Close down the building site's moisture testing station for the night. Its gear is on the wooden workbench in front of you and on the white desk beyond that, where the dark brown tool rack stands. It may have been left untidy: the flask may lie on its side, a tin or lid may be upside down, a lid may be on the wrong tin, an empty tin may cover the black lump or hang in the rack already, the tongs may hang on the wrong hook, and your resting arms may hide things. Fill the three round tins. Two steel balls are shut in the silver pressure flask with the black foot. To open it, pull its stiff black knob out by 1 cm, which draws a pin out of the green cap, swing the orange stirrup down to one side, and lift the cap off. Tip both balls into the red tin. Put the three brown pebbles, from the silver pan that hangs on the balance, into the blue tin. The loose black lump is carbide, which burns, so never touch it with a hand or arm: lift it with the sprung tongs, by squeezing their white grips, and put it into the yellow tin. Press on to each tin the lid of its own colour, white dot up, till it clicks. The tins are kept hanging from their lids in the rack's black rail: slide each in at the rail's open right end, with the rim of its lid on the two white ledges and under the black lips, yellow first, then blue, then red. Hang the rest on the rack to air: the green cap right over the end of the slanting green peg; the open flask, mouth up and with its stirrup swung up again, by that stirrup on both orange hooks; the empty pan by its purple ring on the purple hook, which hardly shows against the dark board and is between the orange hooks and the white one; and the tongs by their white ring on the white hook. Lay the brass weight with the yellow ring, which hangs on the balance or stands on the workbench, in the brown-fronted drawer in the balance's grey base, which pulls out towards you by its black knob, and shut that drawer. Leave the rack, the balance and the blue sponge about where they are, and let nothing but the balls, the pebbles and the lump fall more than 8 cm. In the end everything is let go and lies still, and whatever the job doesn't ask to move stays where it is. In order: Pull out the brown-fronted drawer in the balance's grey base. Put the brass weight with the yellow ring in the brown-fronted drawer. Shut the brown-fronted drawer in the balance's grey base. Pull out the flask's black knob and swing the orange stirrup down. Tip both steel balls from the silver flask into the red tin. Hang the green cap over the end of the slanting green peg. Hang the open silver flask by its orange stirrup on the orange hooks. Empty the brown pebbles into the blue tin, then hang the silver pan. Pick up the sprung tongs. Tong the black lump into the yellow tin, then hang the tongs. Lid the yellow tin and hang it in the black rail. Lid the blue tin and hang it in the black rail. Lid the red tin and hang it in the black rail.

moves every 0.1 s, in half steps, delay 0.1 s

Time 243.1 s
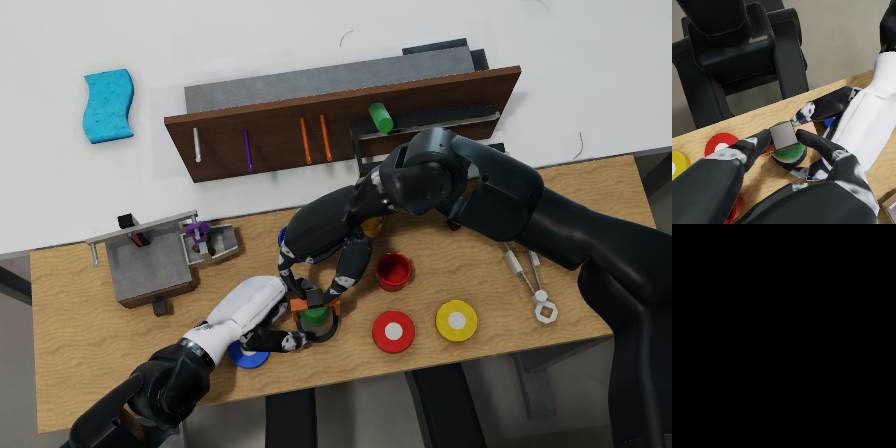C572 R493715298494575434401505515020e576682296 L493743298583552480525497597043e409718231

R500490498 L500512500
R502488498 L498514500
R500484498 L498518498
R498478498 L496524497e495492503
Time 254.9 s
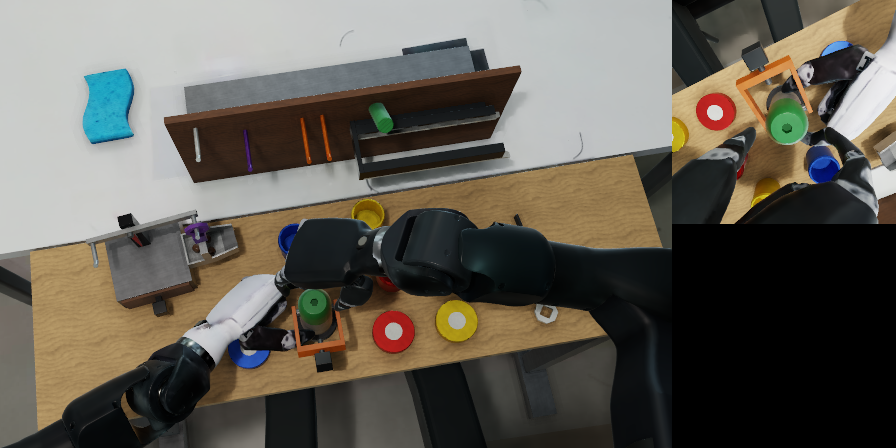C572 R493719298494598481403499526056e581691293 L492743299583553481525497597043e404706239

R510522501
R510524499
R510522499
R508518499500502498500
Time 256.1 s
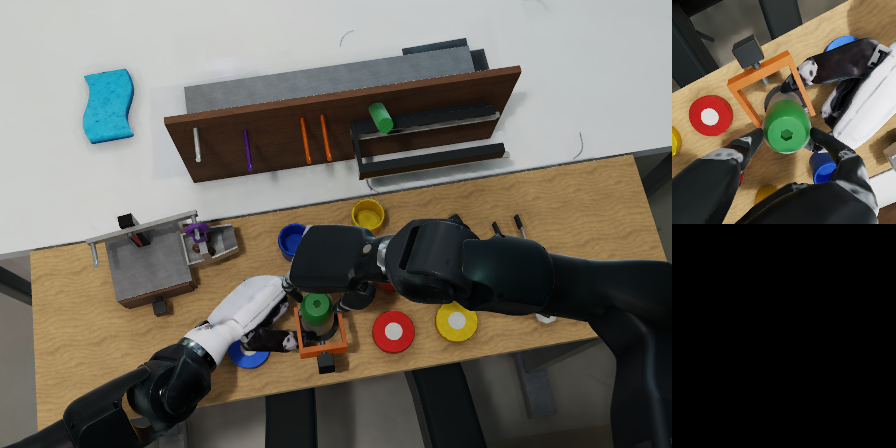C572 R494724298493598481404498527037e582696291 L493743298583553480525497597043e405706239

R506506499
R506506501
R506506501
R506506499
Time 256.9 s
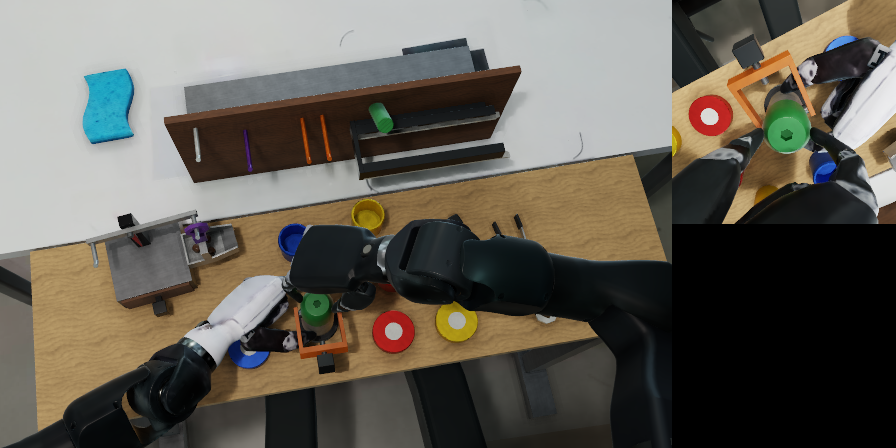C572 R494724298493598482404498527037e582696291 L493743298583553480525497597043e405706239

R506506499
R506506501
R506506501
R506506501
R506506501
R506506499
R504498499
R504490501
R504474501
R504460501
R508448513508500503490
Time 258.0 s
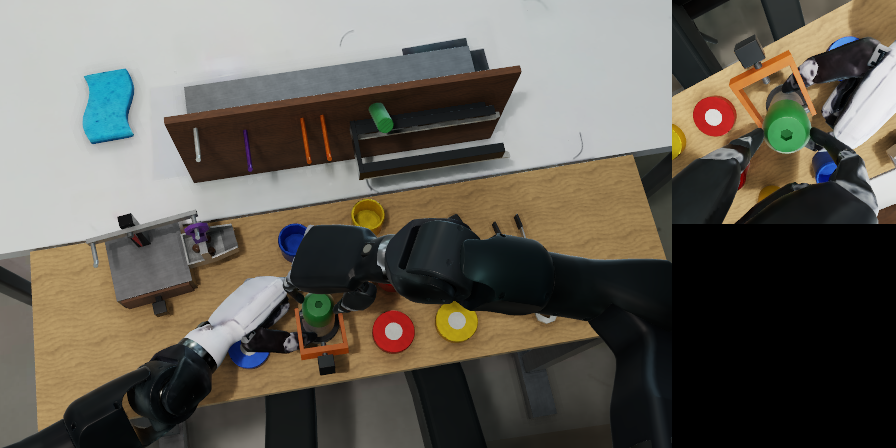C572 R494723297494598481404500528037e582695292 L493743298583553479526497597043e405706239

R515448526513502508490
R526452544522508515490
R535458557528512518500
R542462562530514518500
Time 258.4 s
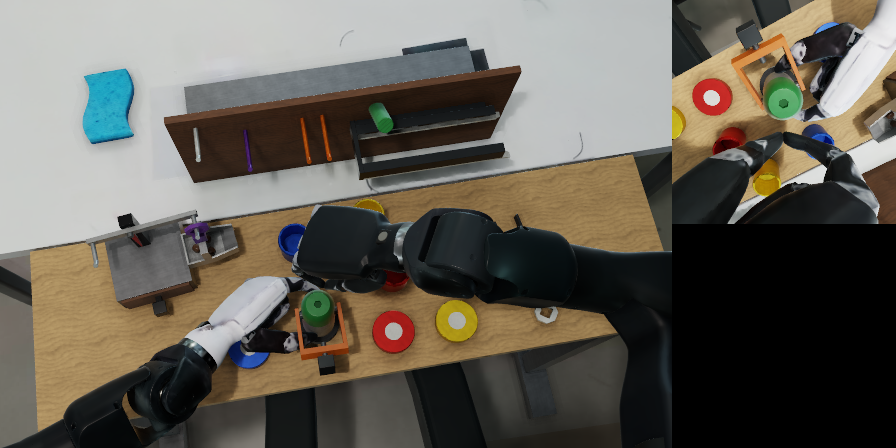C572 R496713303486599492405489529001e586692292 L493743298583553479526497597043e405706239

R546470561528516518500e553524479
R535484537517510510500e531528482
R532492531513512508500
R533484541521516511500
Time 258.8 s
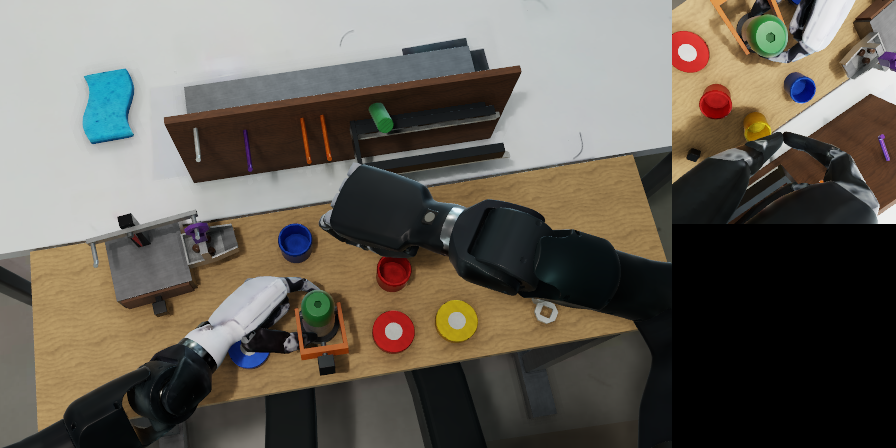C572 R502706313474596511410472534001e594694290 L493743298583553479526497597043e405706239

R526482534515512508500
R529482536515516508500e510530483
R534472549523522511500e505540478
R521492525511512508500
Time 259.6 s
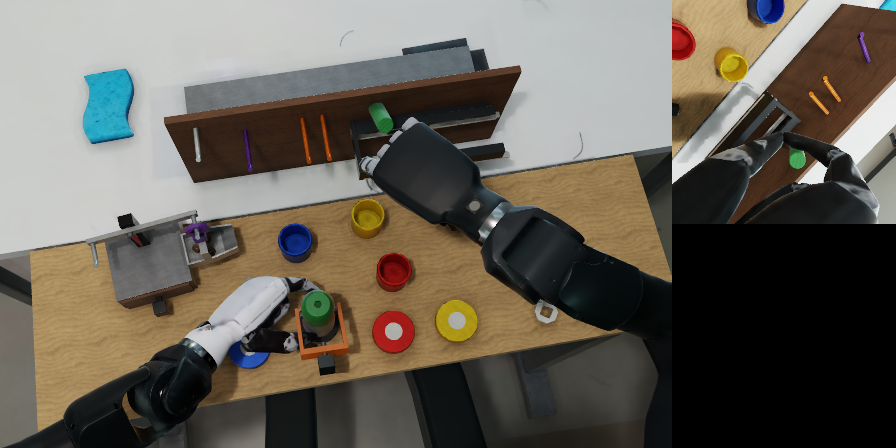C572 R512695330469585543425451544001e598702285 L493743298583553479526497597043e405706239

R507496521509514505500
R506500517508512503500
R508494515504510503500e473528490
R506496517504508503500e467532488
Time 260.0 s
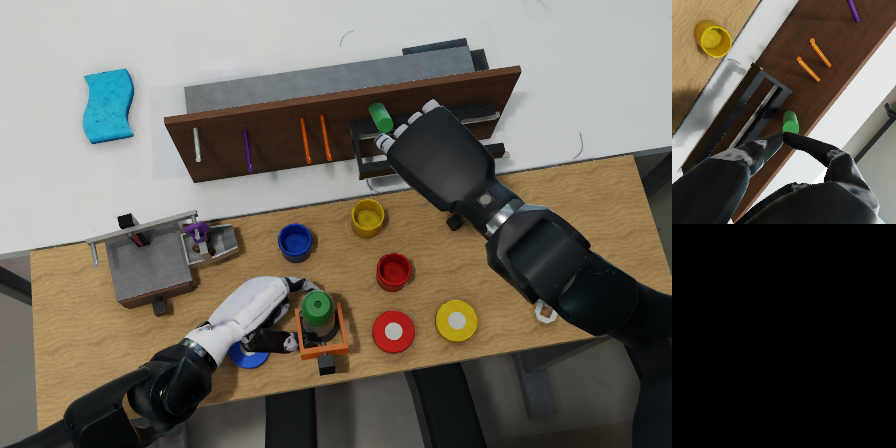C572 R515692335471580552431445547001e594707283 L493743298583553479526497597043e405706239

R496508514502506502500
R495516509500504500500
R502506512502504500500
R502502512504504501500e475522489
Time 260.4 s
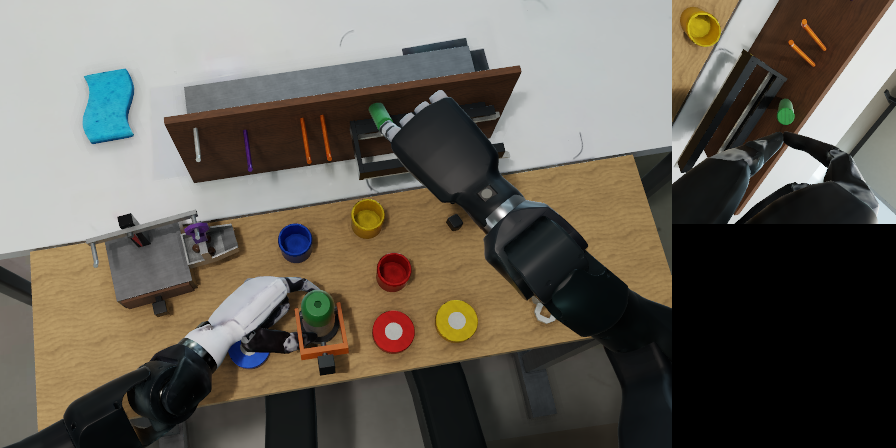C572 R516692339473578556435442549001e590712281 L493743298583553479526497597043e405706239

R502506514e471524488
R491518507
R492520503
R497508504
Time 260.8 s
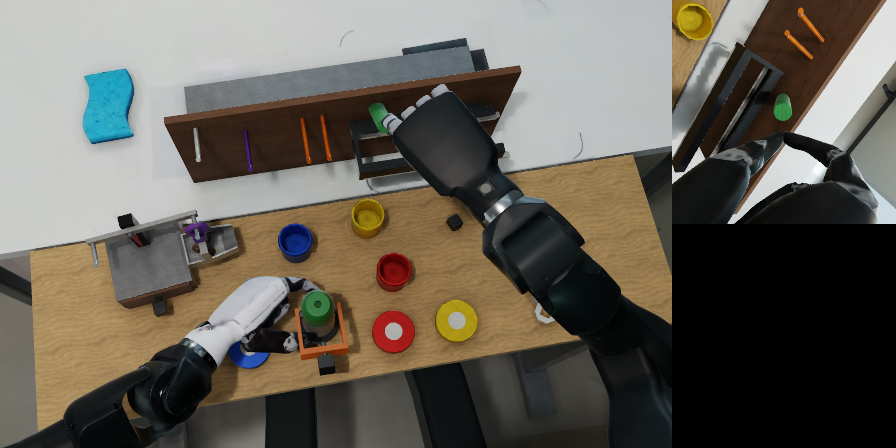C572 R516693341473577557436441549001e587714280 L493743298583553479526497597043e405706239

hold
hold
hold
R491498493498496498500
R484494488495494495500
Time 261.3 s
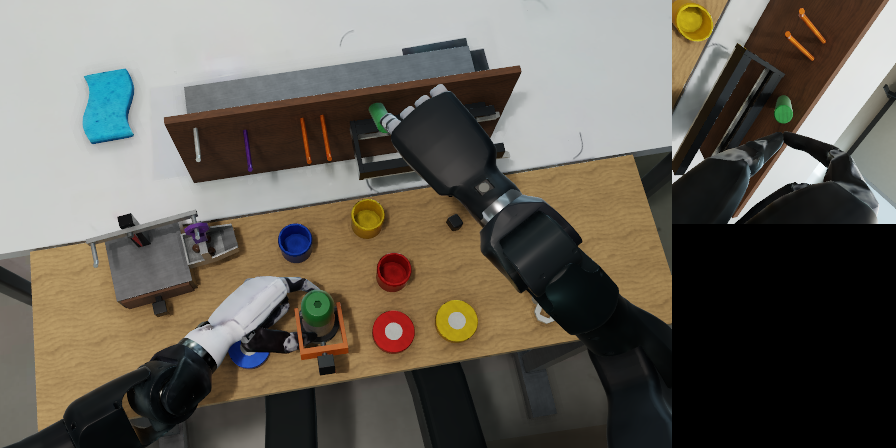C572 R516694341473578557435442549001e586714281 L493743298583553479526497597043e405706239

R463486473489486490540
R445472462485478490540
R443472458485474488540
R449478457485472488527
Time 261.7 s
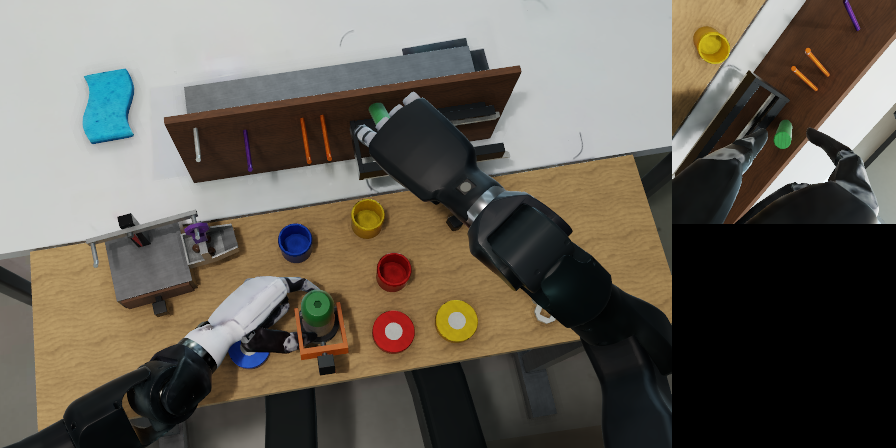C572 R509694335473585546427451548038e584710284 L493743298583553479526497597043e405706239

R466498455484472486515
R478514457482474485505
R486524458482474485500e522460519
R490528458482474485500e528458518
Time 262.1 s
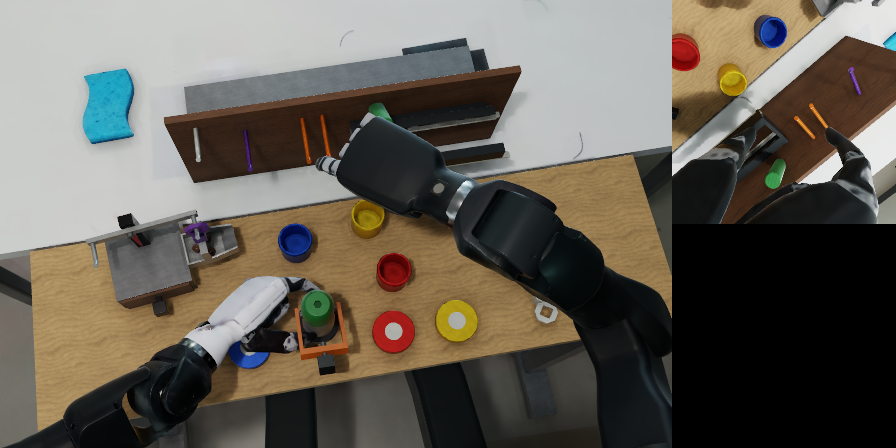C572 R502696324474593527414465536056e581704288 L493743298583553479526497597043e405706239

R504520470484478486500
R502520472484478486500
R495530463482476483500e510462515
R491532460480474483500e510458517
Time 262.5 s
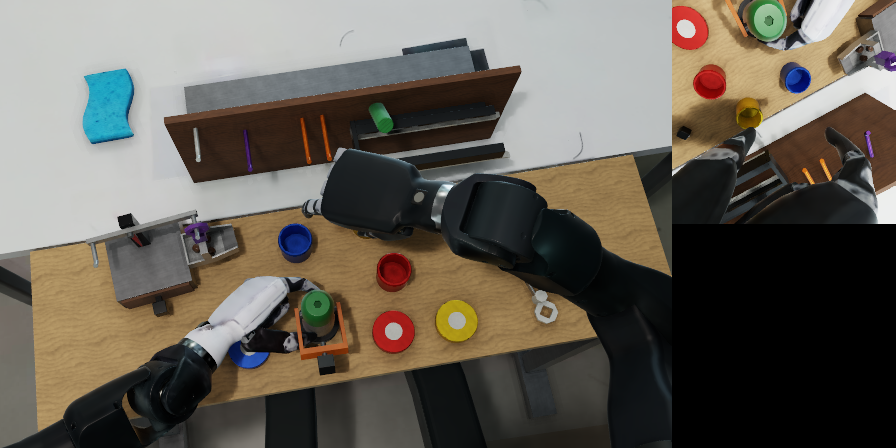C572 R500704314480598508405479523056e583699290 L493743298583553479526497597043e405706239

R496518469484476486500
R494516471485478488500
R491524464484476486500e490466513
R489526464484478488500e492462515
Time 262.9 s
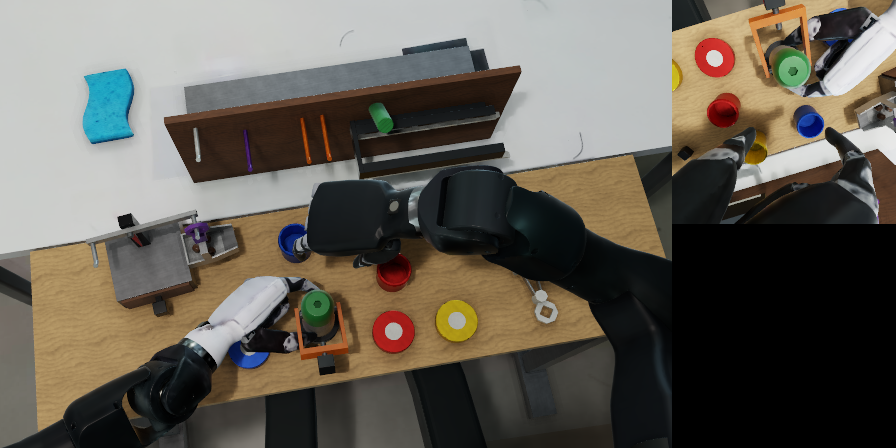C572 R498713303493599489400493504056e582693292 L493743298583553479526497597043e405706239

R492506483491486493500
R495500493495492495500
R495510489497492495500e499476508
R496514485495492495500e501474508
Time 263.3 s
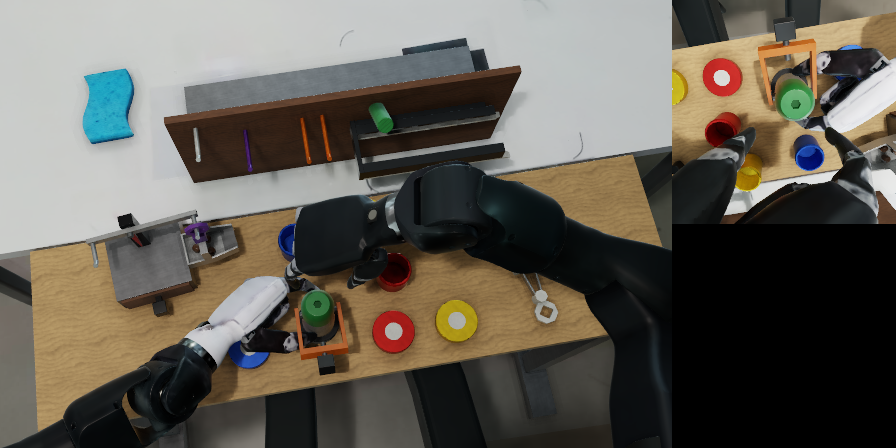C572 R497715300498599483400497497056e581690294 L493743298583553479526497597043e405706239

R497502495
R497498504500498500500
hold
R500506498e503484505
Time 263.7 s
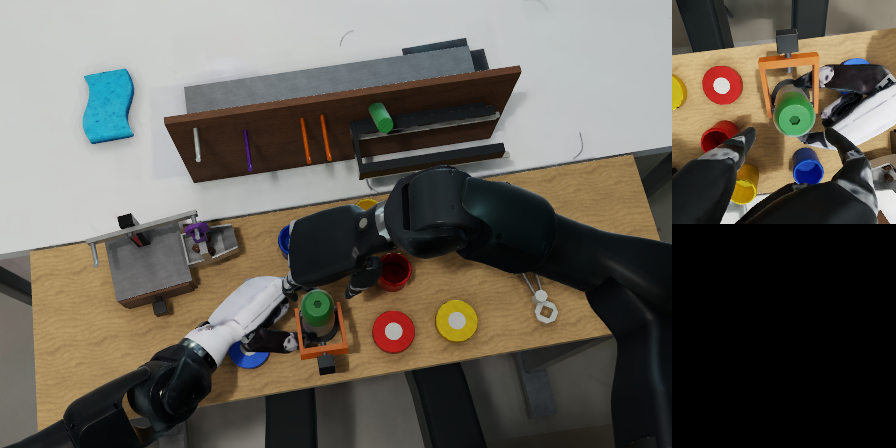C572 R496718298500598481400499493056e580688295 L493743298583553479526497597043e405706239

R499508496498498500500e503484505
R500502502
R499496504
R502496502
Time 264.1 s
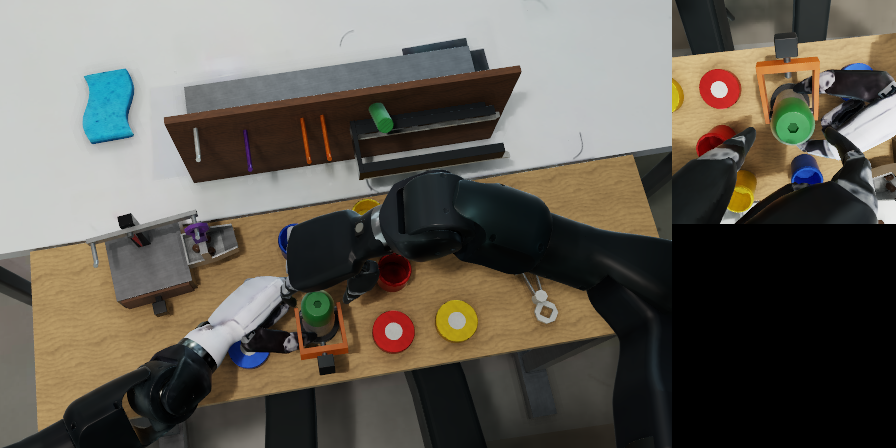C572 R496720297501598480400499492056e580687295 L493743298583553479526497597043e405706239

R502496502
R502496502
R502496502
R502496502
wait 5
R497514495
R495524495
R495528493
R497522492
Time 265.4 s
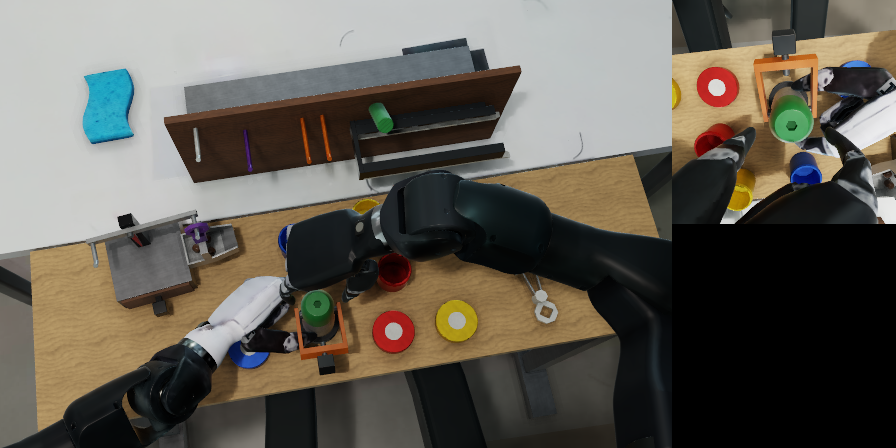C572 R495721298500598481400499492057e580687295 L493743298583553479526497597043e405706239

R497518494
R495518495
R495522493e496500499
R495522493e498498502
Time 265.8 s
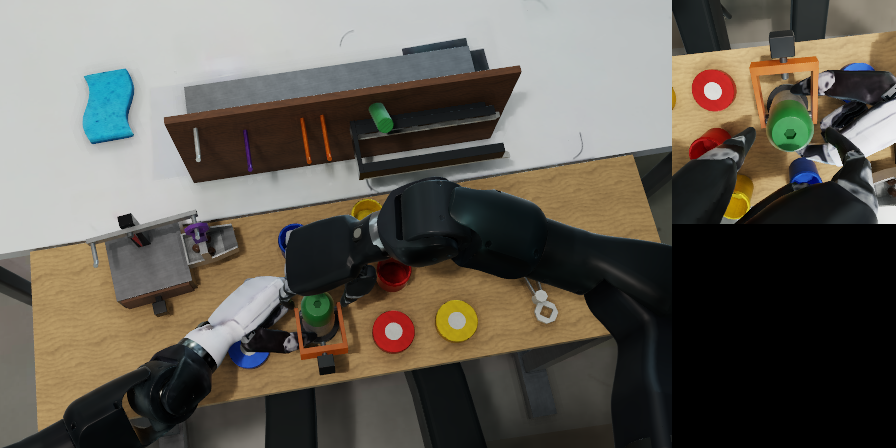C572 R495725296500598480400499492057e580689294 L493743298583553479526497597043e405706239

R496516499
R496510501
R498508500500500500460
R498504500500498500460
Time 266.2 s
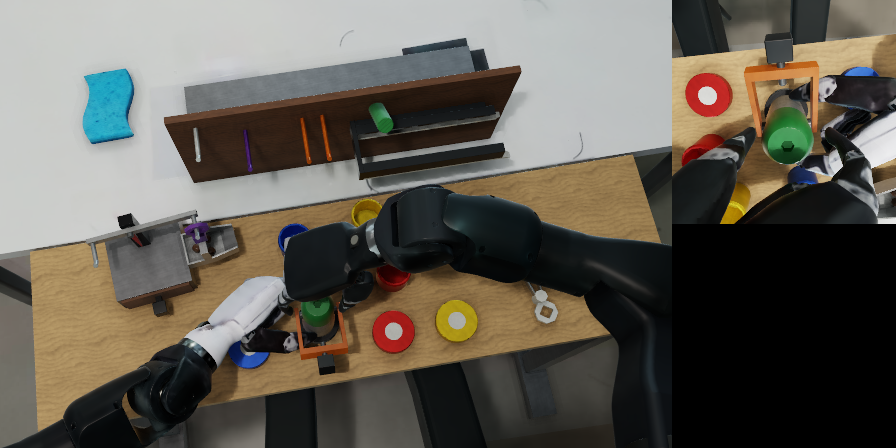C572 R494727296501598480400499492048e580689294 L493743298583553479526497597043e405706239

R498502500500498500465
R498502500500500500465
R498504500500500498465
R498504500
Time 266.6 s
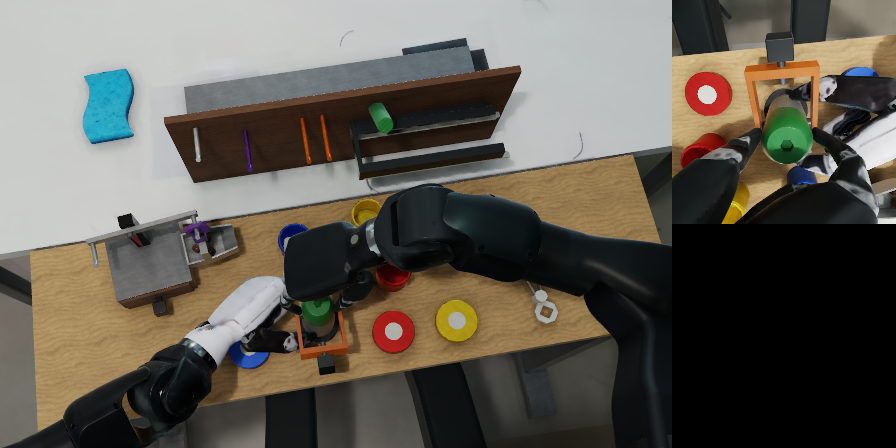C572 R494727296501598480400499491040e580689294 L493743298583553479526497597043e405706239

R498504498
R498504498
R498504498
R498504498
R498504498
R498504498
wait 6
R500494500
R500488500
R500472500
R500460502
R501452504505504505490
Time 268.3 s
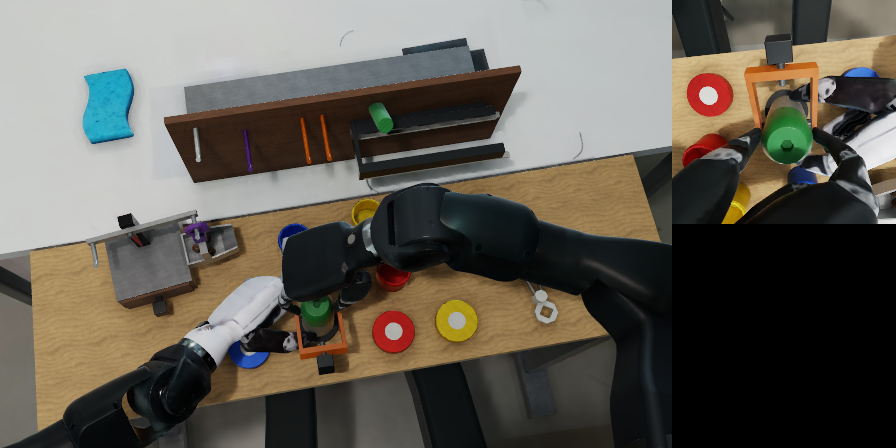C572 R494726296502598480400501492040e579688295 L493743298583553479526498597043e404706239

R503448506509506509490
R509456511516512512490
R513466520524518515490
R521470523526520516490
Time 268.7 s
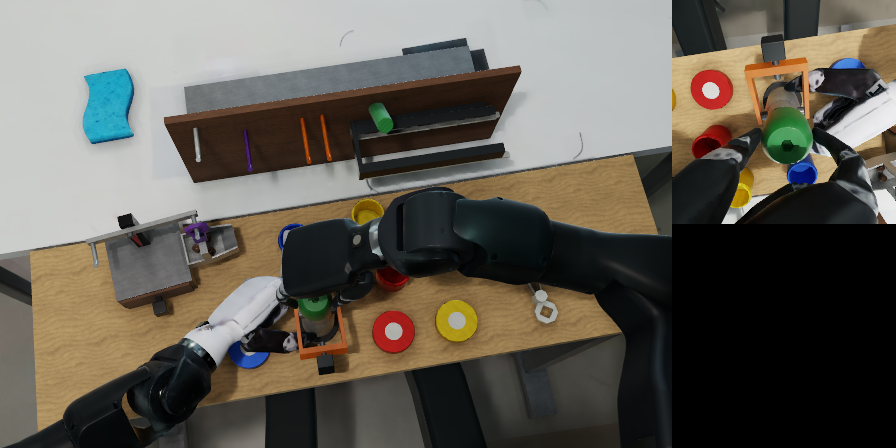C572 R494717297495599491400494499040e583685295 L493743298583553479526498597043e404706239

R527474524524520515490
R530470532522522517490
R535468543522524517490
R539466554522526515490
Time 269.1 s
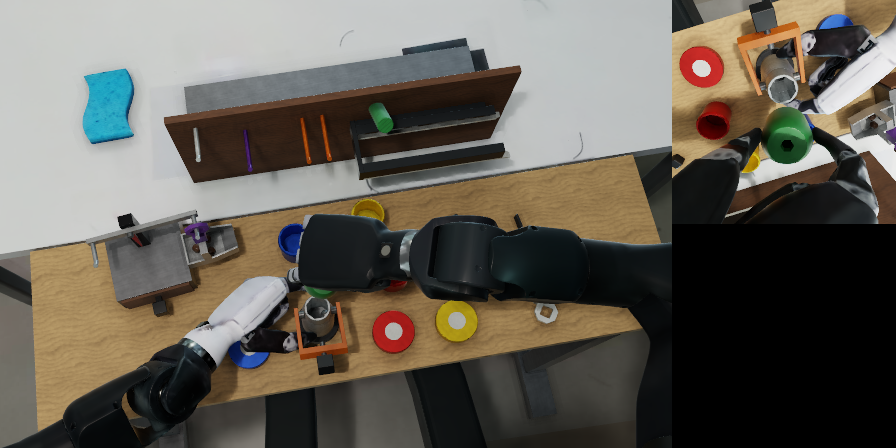C572 R496713302485599507402484510040e590686294 L493743298583553479526498597043e404706239

R543464556520528515490
R543462558520528517490
R543464558520526517490
R542464560518526515490e527532481
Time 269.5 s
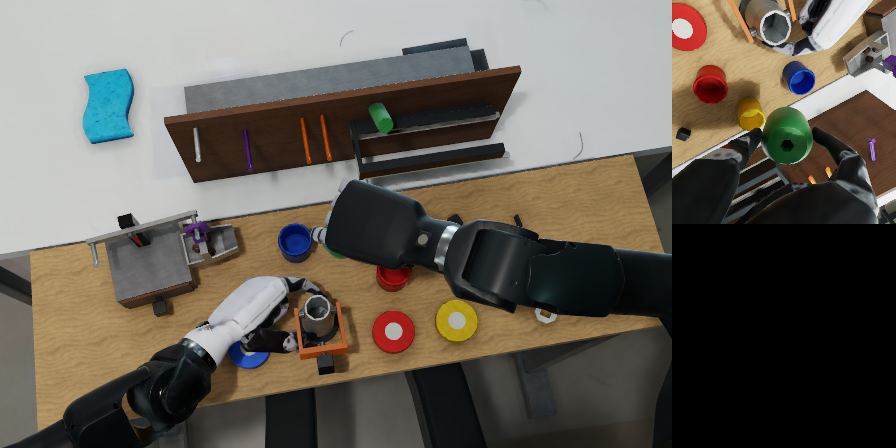C572 R502706313477594525407471523040e597687291 L493743298583553479526498597043e404706239

R542462560518528513490e517540480
R528488534509518507490
R523494527505514507490
R530472546513520512490
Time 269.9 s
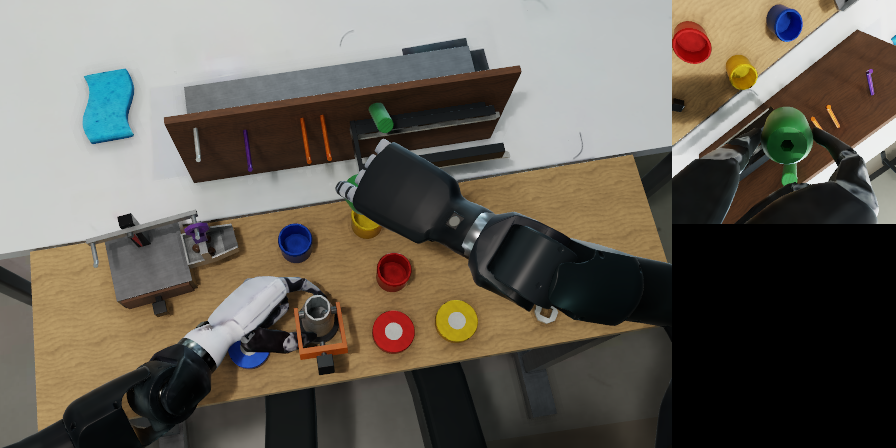C572 R508699323475588540414460533040e600692289 L493743298583553479526498597043e404706239

R530470544511518510490e496536485
R531476542509516507490e490544485
R519498535505514507490
R516506530503512505490
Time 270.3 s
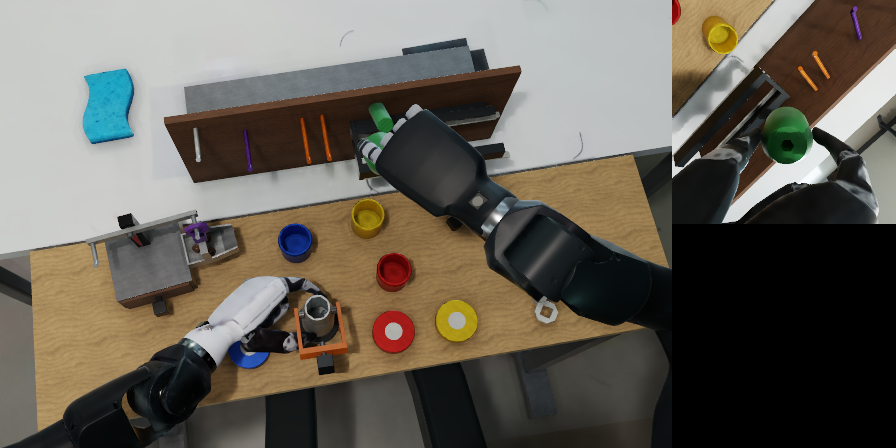C572 R513692332474582551422451539040e599697287 L493743298583553479526498597043e404706239

R515496524503510505490e485532490
R511496524503506505490e482536487
R502514516
R502522514498502500490
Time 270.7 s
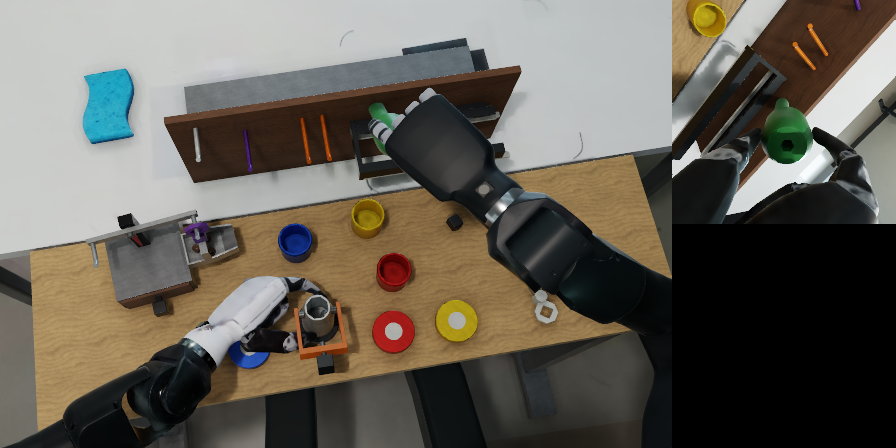C572 R515692337475580555426448542040e597702285 L493743298583553479526498597043e404706239

R506508517e487524490
R506502517e483526490
R501508510500502502490
R501514506
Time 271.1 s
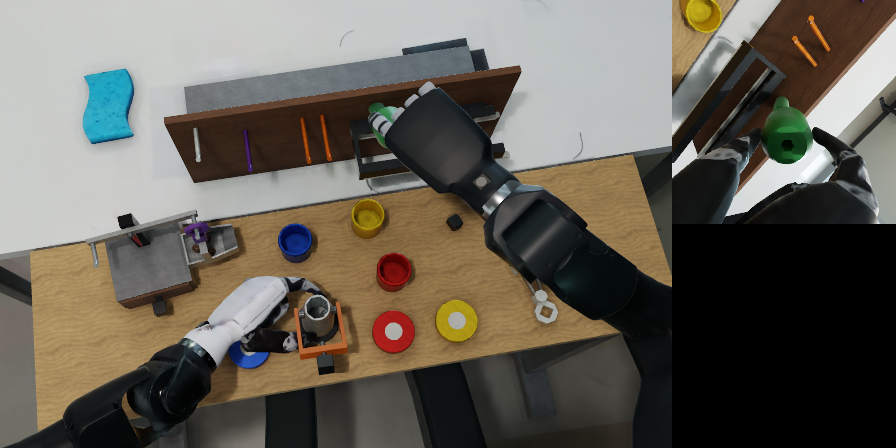C572 R515693341475579556427447543040e594705284 L493743298583553479526498597043e404706239

R503512508
R505506511
R505502509
R505498505
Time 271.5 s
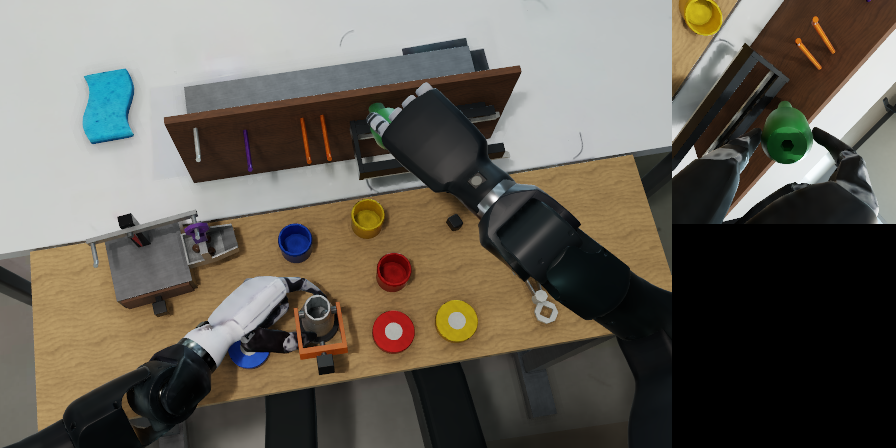C572 R515696342476580555427447544040e593707284 L493743298583553479526498597043e404706239

R506498503
R506496503
R506496503
R506496503
R506496503
R506496503
R506496503
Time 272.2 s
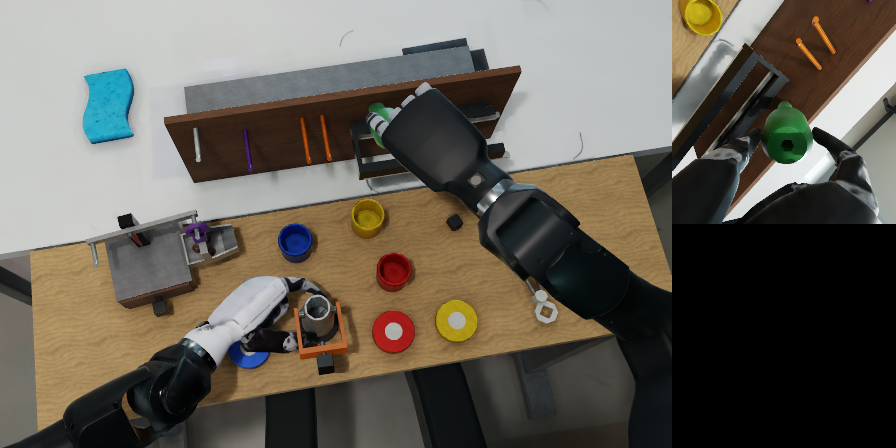C572 R515696342476580555427448544040e593707284 L493743298583553479526498597043e404706239

R504498503
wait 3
R502500502498498502490
R502502502495496503490
R503506505493494505490
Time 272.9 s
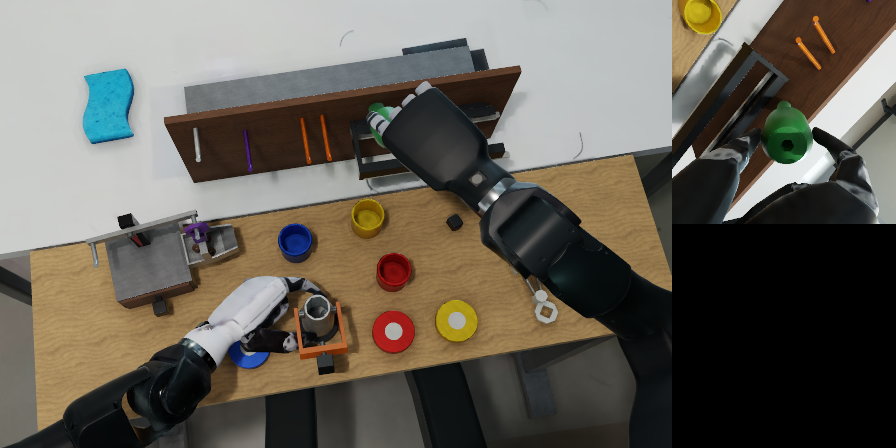C572 R515696342475580555427447543040e594707283 L493743298583553479526498597043e404706239

R505510507491494507490
R506514513491496505490
R504518515492496503490
R500522516496498501490
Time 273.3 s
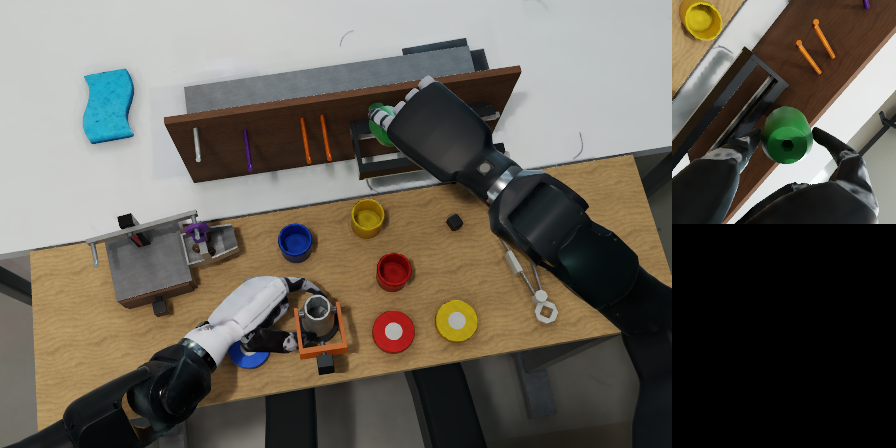C572 R515698344469582549427447542040e595707283 L493743298583553479526498597043e404706239

R500520518
R498520512
R497518510
R497516508
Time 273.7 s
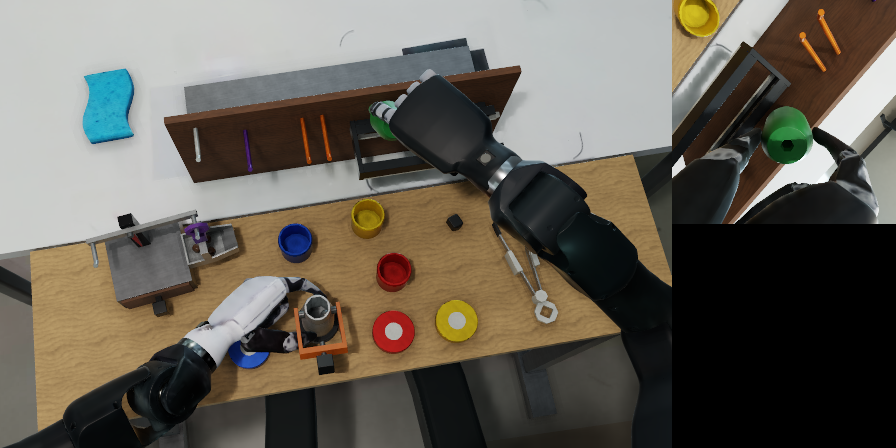C572 R516701347469581549427446543040e595707283 L493743298583553479526498597043e404706239

R497516508
R497516508
R499520508
R501522510
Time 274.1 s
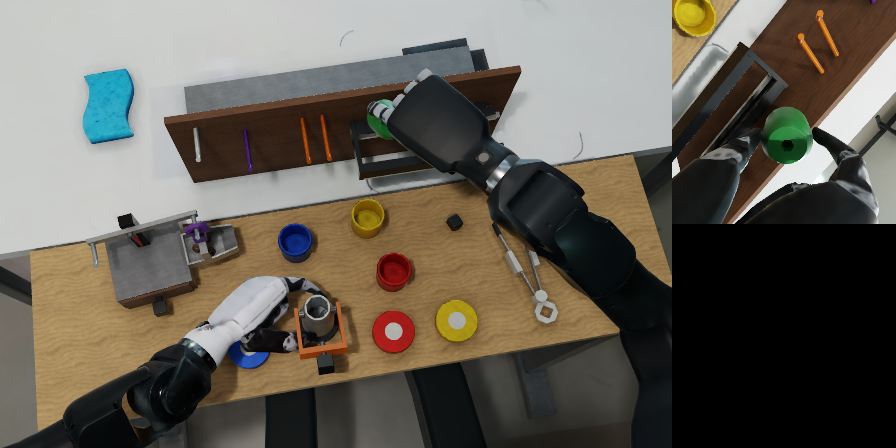C572 R515700347467580549427445540040e595707283 L493743298583553479526498597043e404706239

R501524508494502499490
R503522508494504499490
R503524508494504497490
R503524508494504497490
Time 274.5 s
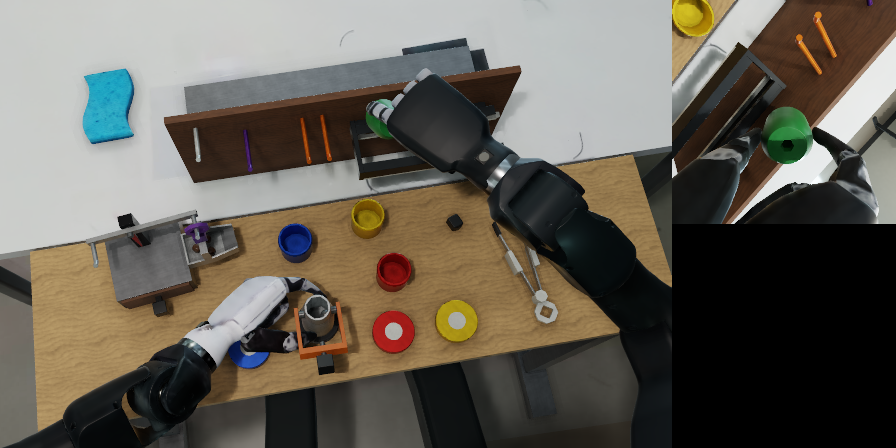C572 R515700347466580549427445539040e595708283 L493743298583553479526498597043e404706239

R503522508494504497490
R503524508494504497490
R503524508494504497490
R503524508494504497490
R503522508494504497490
R503522508494506497490
R503522508494504497490
R501522508496504499490
R501522508494504499490
R503524508494506497490
R503520505496508497490
R502514502500512500490
R500510498502512502490
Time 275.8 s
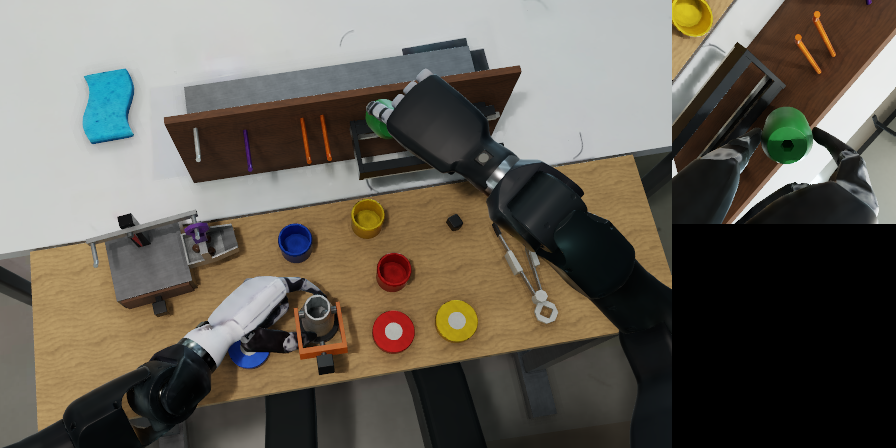C572 R515700347467579551428444540040e594708282 L493743298583553479526498597043e404706239

R499508496502512502490
R499506492502510502490
R497502490503508505490
R497502492
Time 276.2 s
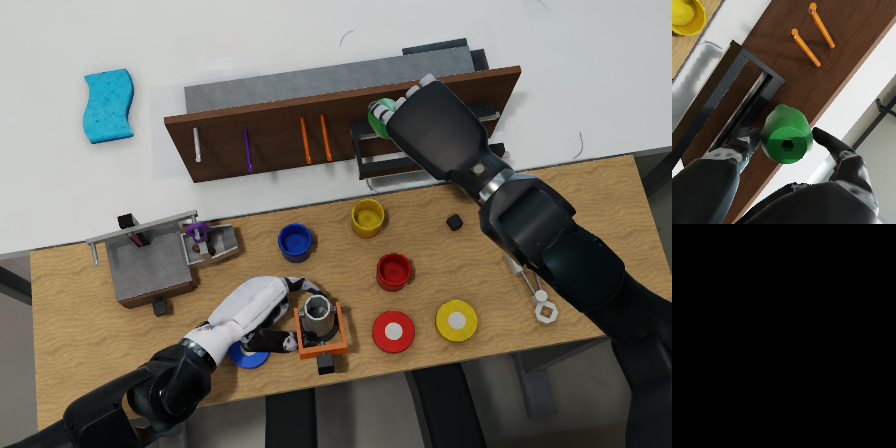C572 R515700347469577556432442544040e593711281 L493743298583553479526498597043e404706239

R495504493
R496506499
R497508504
R497512506
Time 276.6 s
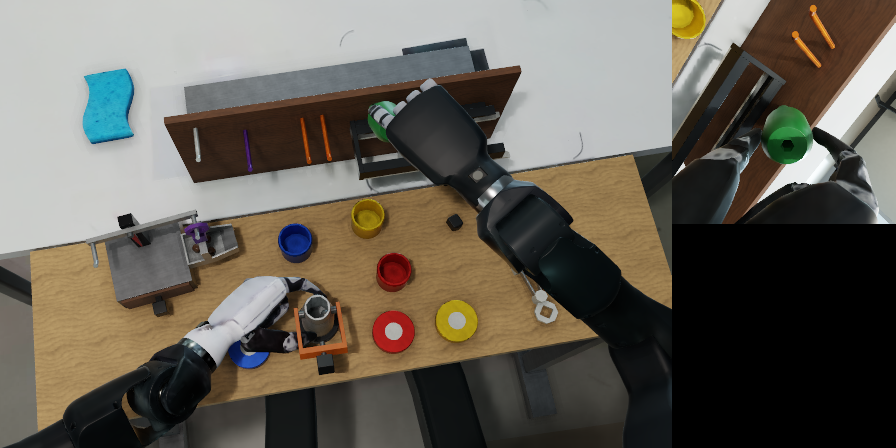C572 R515701347469577556433441544040e593712280 L493743298583553479526498597043e404706239

R497512508
R497514508
R497512508e488510496
R497508504
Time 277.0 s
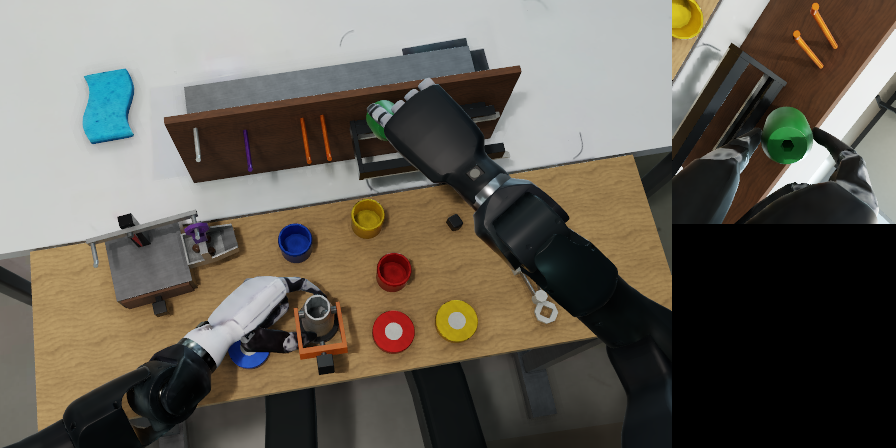C572 R514703348470577556432441544040e592713280 L493743298583553479526498597043e404706239

R496508499
R498508500
R498506500
R500506500
R500506500
R500506500
R498506500
R498506500
R500506500
R500506500
R500506500
R500506500
R500504500498502500527 L500492500
R500504500498500500527 L500482500
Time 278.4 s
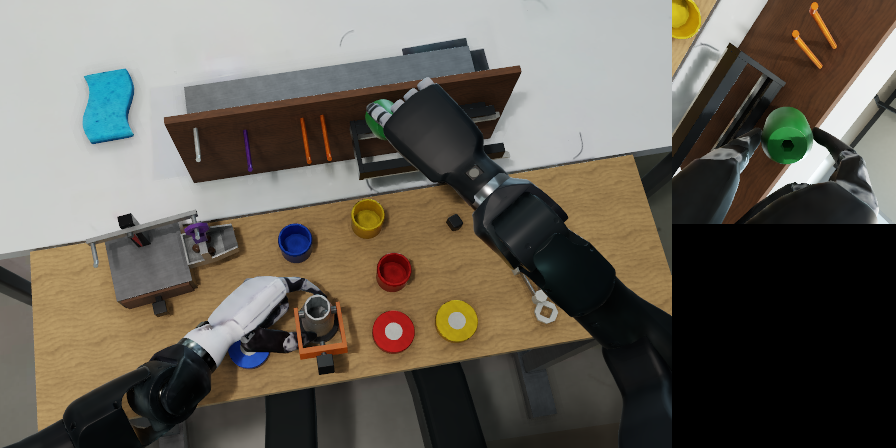C572 R514703348469576557433440544041e591714279 L493743298583553479526498597044e404706239

R501496496498500500517 L497468504504504503490
R503486490500500500505 L497450506510510503490e485450522
R509468477 L495442509519520507490e484438528
R516454470 L494444511529530512490
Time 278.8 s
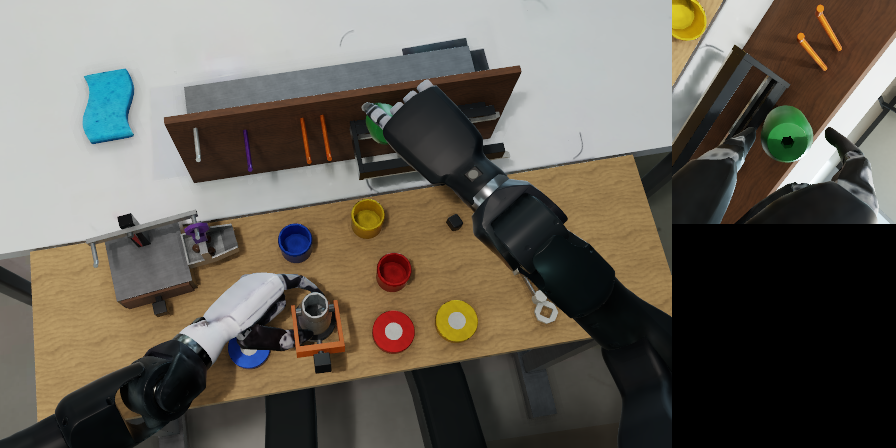C572 R515703347470578555432442545056e592713279 L492739298580555478529496596044e403701241

R533452464507498495500 L492454517530530516490
R546456460512498489500 L493460521530530516490
R569464455519496482500 L502468527532526520490
R585474451522494475500 L510474534531522524490
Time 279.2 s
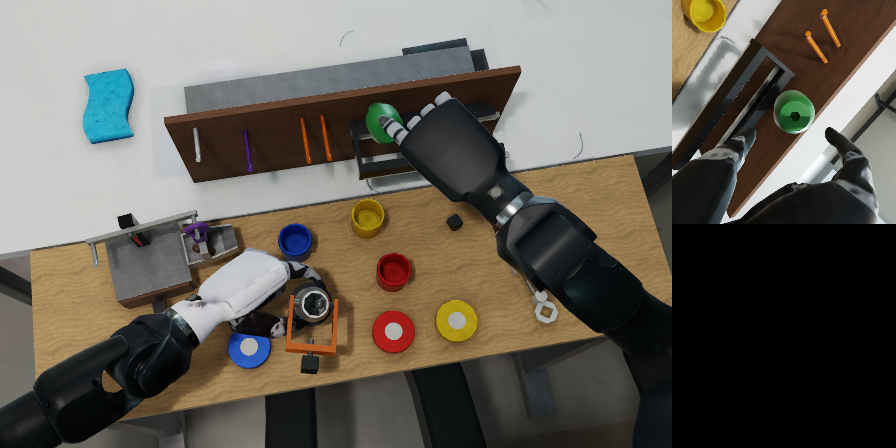C572 R520695339473576559429443541056e598711279 L491732301568568474550482585043e402692246

R599492451522496469500 L519480537530520528490
R603498451524496469500e604482449 L527480538532520529490
R604520449524496469500e606490430 L529480538530512530490
R602542447523496467500 L529482538528504532490
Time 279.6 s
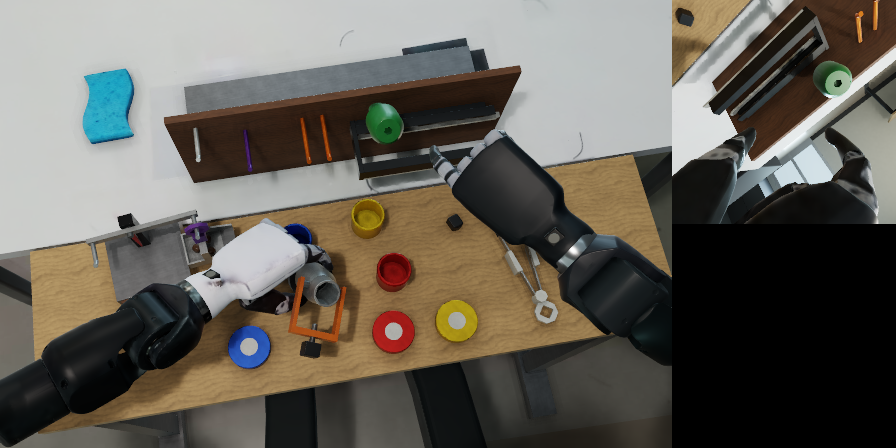C572 R536693329482569570418451528056e615708271 L493729308549585483564477574043e406686253

R603558443521496466500 L531482537526498534490
R607560444521498466500 L536480533525496536490
R607566442517498466500 L538490535521492535490
R605570440515496466500e598446376 L544500536518486529490
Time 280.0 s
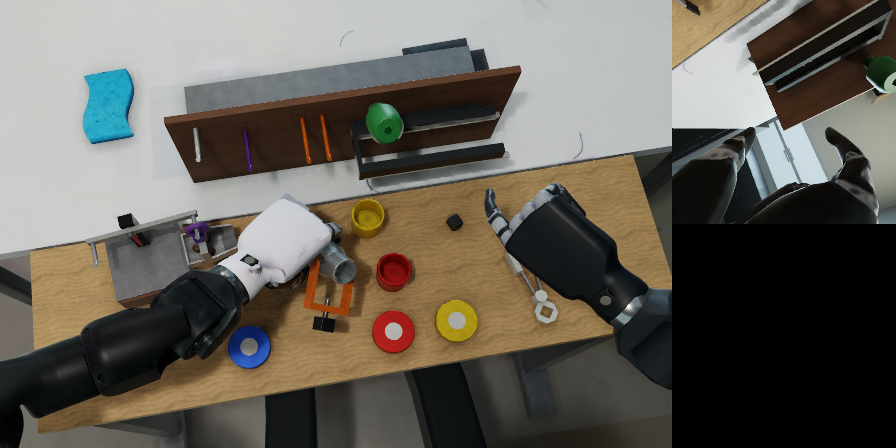C572 R553700320492557582408464516057e634705254 L496728317522598503567483572043e414686261

R603572437515496466500e588434375 L550526533510478517490e610652507
R607570438515498464500 L553550527504478519490
R601570437513498465500 L544544518507484519490
R597570436510498469500 L535526509515492522490e570548505
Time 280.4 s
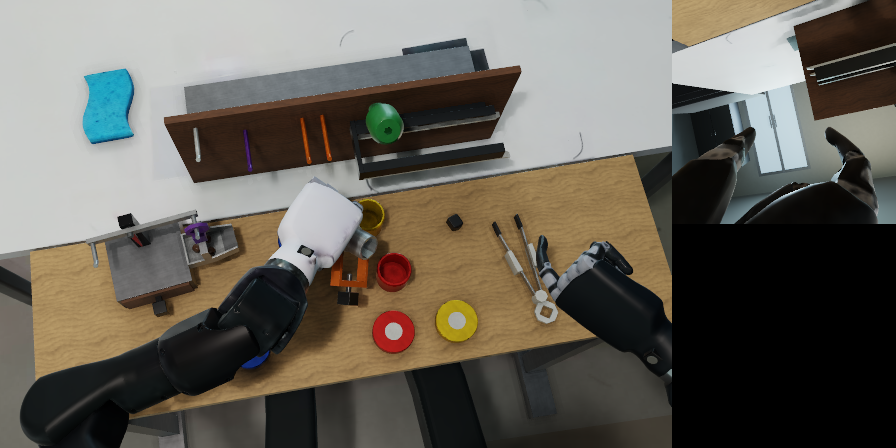C572 R570709310498541591402482506057e648697232 L501732325499599515559488580043e431709264

R575562450503500478500 L522518499517498524490
R554550461498502486500 L517516492515502524490
R527524477499500492500 L509512493512502518490e528530490
R510508489 L508504497509502511490e526536483
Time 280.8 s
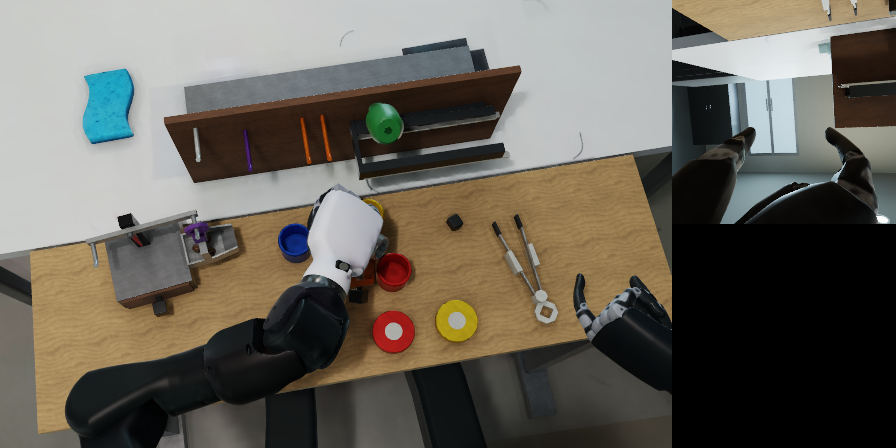C572 R583718301503536593400495505057e653690218 L504736326480594528559489580043e440715264

L506502497
R500494500 L505502497
R498494502
R498494502 L500496502
